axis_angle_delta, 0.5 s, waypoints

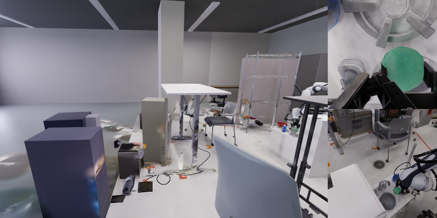R 576 76 68, 11 33 -94, -99 8 -9, 52. Camera 2762 2234 971, -4 -97 -24, -100 5 0

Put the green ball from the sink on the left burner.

position: 0.9 -6.2 1.4; rotation: -0.79 0.19 0.58 13.6; gripper: 1.2
